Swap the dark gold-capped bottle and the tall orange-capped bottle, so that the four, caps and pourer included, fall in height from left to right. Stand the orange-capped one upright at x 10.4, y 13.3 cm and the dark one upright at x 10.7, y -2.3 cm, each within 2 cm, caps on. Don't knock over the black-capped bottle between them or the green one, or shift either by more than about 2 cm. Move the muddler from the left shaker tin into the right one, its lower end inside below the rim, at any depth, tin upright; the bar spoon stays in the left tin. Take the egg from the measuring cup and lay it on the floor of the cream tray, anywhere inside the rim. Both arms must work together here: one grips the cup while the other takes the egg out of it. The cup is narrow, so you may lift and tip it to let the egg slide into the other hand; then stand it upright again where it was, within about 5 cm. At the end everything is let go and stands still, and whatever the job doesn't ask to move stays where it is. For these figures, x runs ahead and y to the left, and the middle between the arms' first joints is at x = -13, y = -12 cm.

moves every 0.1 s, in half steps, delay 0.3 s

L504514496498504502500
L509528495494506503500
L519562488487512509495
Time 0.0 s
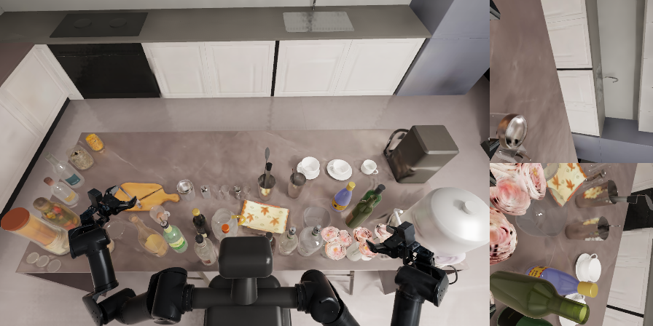C556 R626766340458559569586502550107e606759237 L362763389545527585588500453107e380767273

L528584483485518512495
L532608477478522514492
L535618473476526516494
L535612475476524516493
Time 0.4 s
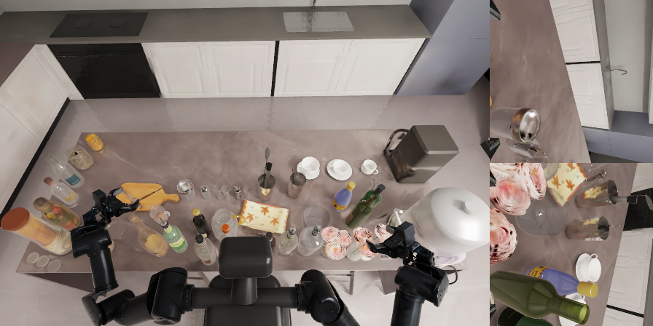C556 R626766340458559569586502550107e606759237 L365771388550533580585501447105e379767272

L531604477478522514495
L524572484485516511495
L515548491491510507500
L506518497498504504500
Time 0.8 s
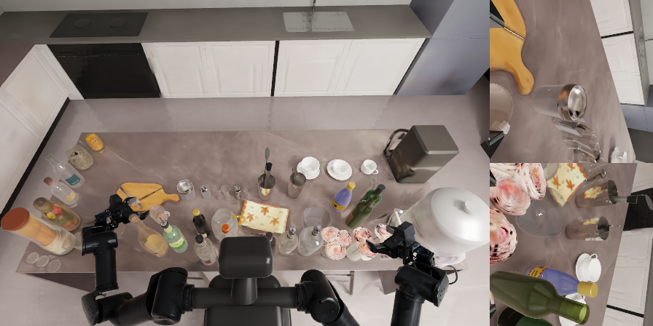C556 R626766340458559569586502550107e606759237 L372793383557551565574501433097e378765271

L502506498
hold
hold
hold
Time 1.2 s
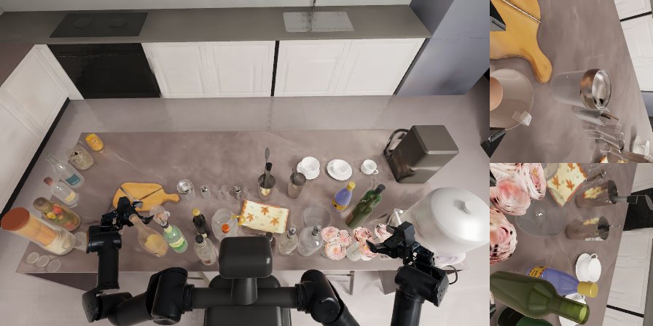C556 R626766340458559569586502550107e606759237 L375801381559556558570501429093e378765271

L506510501502502496500
L512522499505502492500
L526548499512504485500
L536564500518506480500
L540574500518506478500
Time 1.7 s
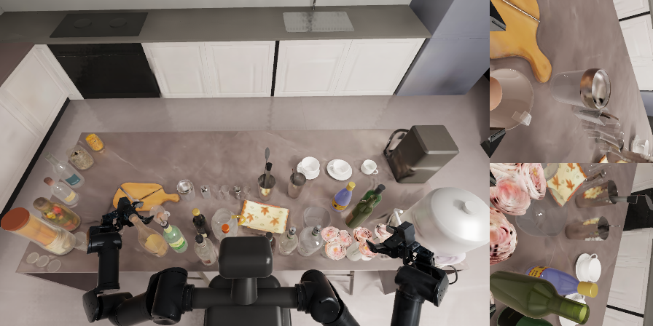C556 R626766340458559569586502550107e606759237 L375802381560555559570501428093e379766272

L538568502516504478500
L529546511509502487492
L520528516503500494492
L511506513502502498484
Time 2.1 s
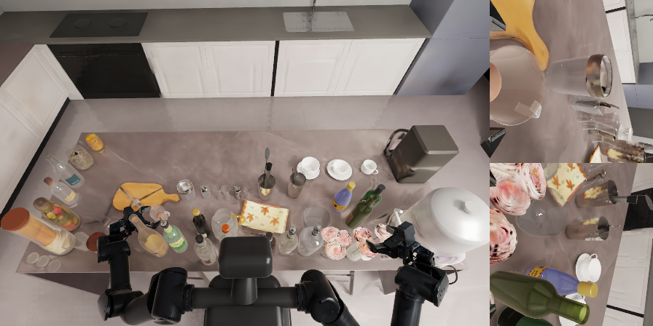C556 R626766340458559569586502550107e606759237 L382815381568539562567501426093e386774274

L506502505502500498484
L502498502502500500484
L500500502500500500484
L500498500500500500484
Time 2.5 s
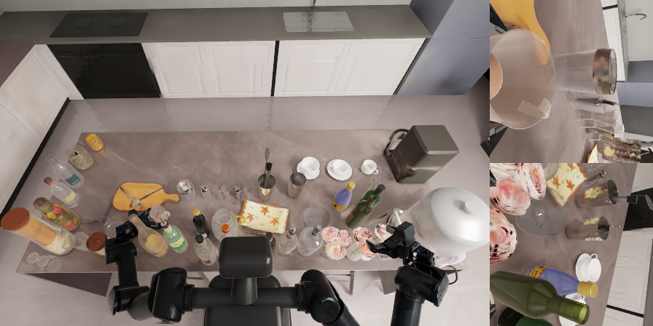C556 R626766340458559569586502550107e606759237 L385820383570534562566500425080e390777279

L500498500500500500484
L500500500500500500492
L500500502500500500492
L500500502500500500492
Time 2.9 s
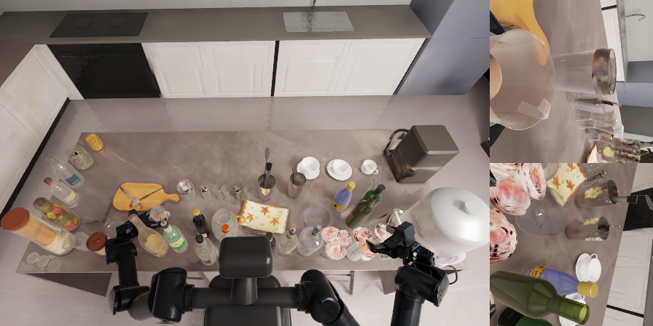C556 R626766340458559569586502550107e606759237 L386820383570534562566500425068e390778279

L500500500
hold
hold
R495488510 L500492500
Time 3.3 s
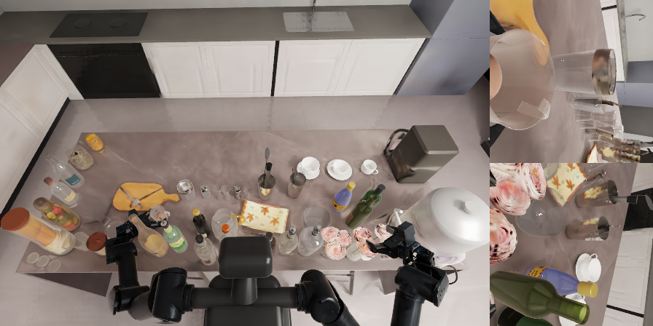C556 R626766340458559569586502550107e606758238 L385820383570534562566500425068e390777279

R490474521 L498484500
R477442546504496500493 L496468502
R469420563506496503493 L494458503
R464404577506494501488 L494440503
R461396582506494501492 L494428503
R461394584506494501489 L492418503
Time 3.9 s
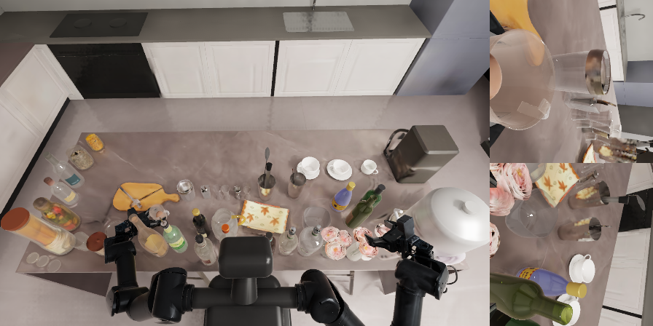C556 R623759346457558569586504551104e611756243 L385816383571534562566500425068e389776277

R461392584506494501492 L492416503
R457394582506494501488 L492416503
R456394580506494501492 L492416503
R449404569508494503489 L494414503504500502490
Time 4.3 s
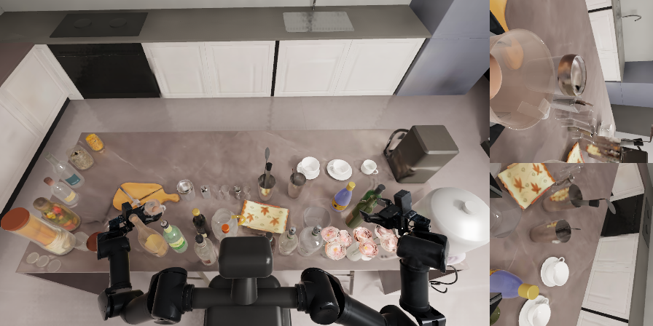C556 R615740362453555569584504553091e621747261 L384801384571534562566499425068e385773274

R444412561508496503492 L496414504506498505490
R433428549508496503490 L498414502507498507490
R423438540508494503494 L500414500509498507490
R413454527508492505494e503442510 L504414498513494509490
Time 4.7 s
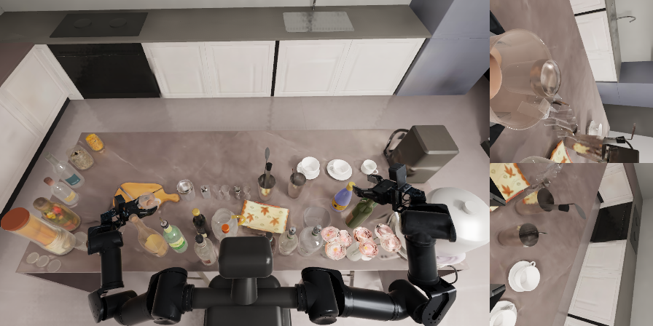C556 R605721377449551569582505557078e627733276 L383784385570534563566501425068e381768273

R406466518506492505500 L508416497517494514490
R393488507504492504495 L511416495519494514490
R382498498506492505500 L511418495519492514490
R372504491508490505500 L513416495519492514490
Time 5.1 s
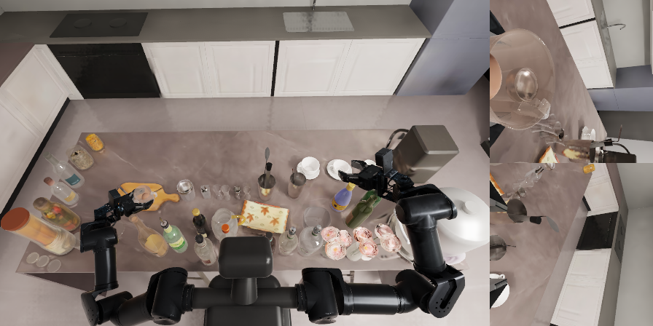C556 R588709384444545570579504561069e628721281 L383767385566533567568510428068e378765270

R369508487508490505500 L513416495518494516490
R369512485506490505495 L511416495518494516490
R367512484506490505495 L511414495518492516490
R367514486506490505494 L513414495518492516490
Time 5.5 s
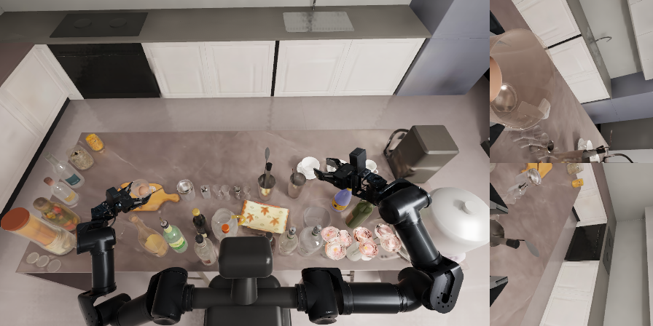C556 R563707384438538569575505565066e628716283 L386750384559530575570527434068e378764268

R367516484506488505500 L515416495520492518490
R367518484506488505500 L520424498520490520490
R365518484506488505500 L528430499520490520490
R365520482504488504495 L538440500522492522490
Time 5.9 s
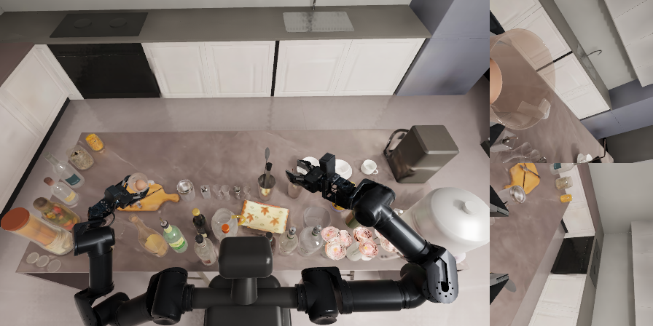C556 R536707382432530567571504570060e626708286 L388734384552527581570542442068e377763269

R365522482504490502495 L544448501522490522490
R363520482506490503494 L554460502522490524490
R361520480506488505500 L562468502521490528490
R361520482506486505500 L572480505521490528490
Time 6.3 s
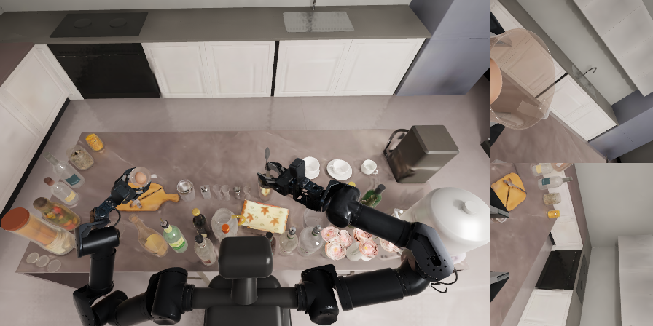C556 R509707380426521564566504575056e619693296 L394721384541521589566560455068e375761269

R361520480504486504500 L580488506521490530490
R363516484506488505482 L584496507521490530490
R361516482506488505482e388496593 L584500507519492530490
R369514483506490505488e391508581 L572506505513494526490
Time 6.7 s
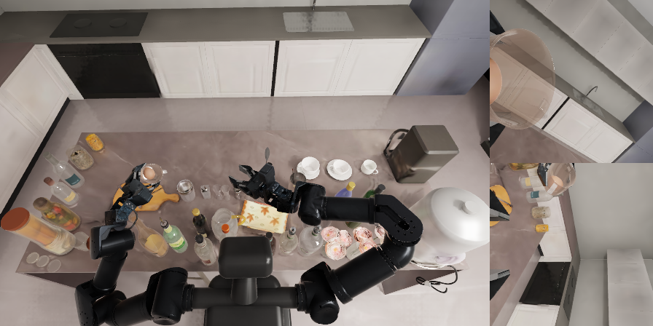C556 R482708377421514560561502580052e603681314 L405714385529512595555579473068e374759270

R377512483505490507500 L560504504510496523490
R411510487504492504500 L542502504507498515490
R441510492502494502500 L528500501505500511490
R472502497 L512500501
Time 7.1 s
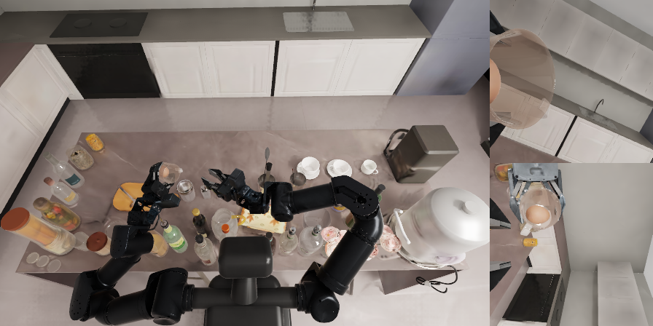C556 R456709374417507555555500583035e583679330 L419713387520504598540591488068e370751272

R490502499 L504500500
hold
hold
hold
